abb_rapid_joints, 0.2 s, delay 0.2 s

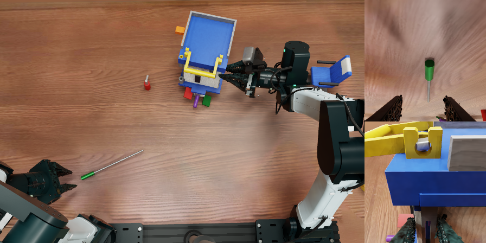R joints 2 113 57 26 -71 -30, 417 -82 143, 26 95 -17, 97 -26 1, 17. L joints 57 91 44 -63 26 -52, 149 343 58, 21 -49 -84, 92 40 -1, 33. Camera 18 46 899, 33 -1 -95, -3 -100 0
T_ROB_R: MoveAbsJ [1.9,113.3,56.8,25.8,-71.3,-30.3], vmax, fine, tool0;
T_ROB_R: g_MoveTo 16.8;
T_ROB_L: MoveAbsJ [57.3,90.9,44.1,-62.8,26.0,-52.4], vmax, fine, tool0;
T_ROB_L: g_MoveTo 33.0;

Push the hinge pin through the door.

T_ROB_R: g_MoveTo 12.2;
T_ROB_L: MoveAbsJ [57.8,93.3,46.0,-63.1,26.4,-52.4], vmax, fine, tool0;
T_ROB_L: g_MoveTo 33.9;
